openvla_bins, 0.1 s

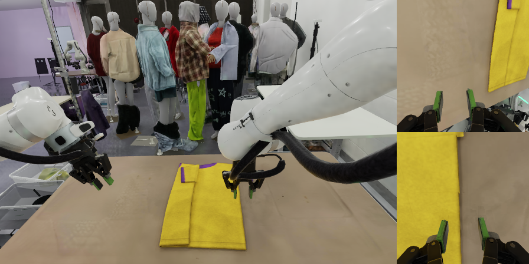R 153 215 759, 5 90 42, 100 -3 -6, 42. L -306 169 722, 47 80 36, 88 -41 -24, 35. Camera 567, -6 -90 -42

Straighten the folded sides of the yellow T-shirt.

125 131 130 128 128 128 131 128 128 128 128 128 128 110
